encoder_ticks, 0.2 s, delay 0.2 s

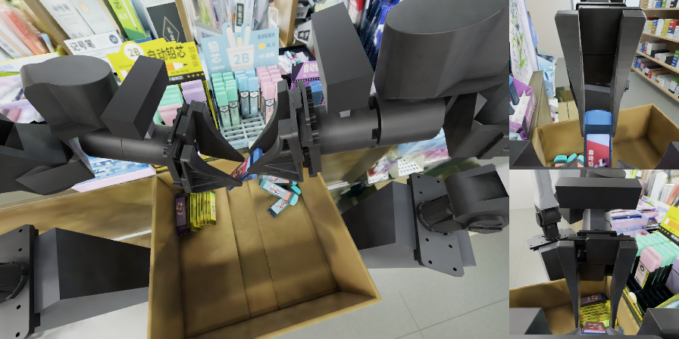R joints 5 66 33 14 -9 -3, 100 -50 280, 17 93 -34, 98 -18 0, 27. L joints 6 95 38 43 38 8, 108 -18 245, -19 -96 -19, -98 19 1, 44. Camera -42 -28 519, 48 -7 -88, -14 -99 0
2110,2799,2419,2202,1949,2009,27,2117,3127,2477,2541,2485,2138,44

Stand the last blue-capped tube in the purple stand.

2118,2725,2446,2078,1988,2032,17,2117,3068,2455,2444,2437,2186,44
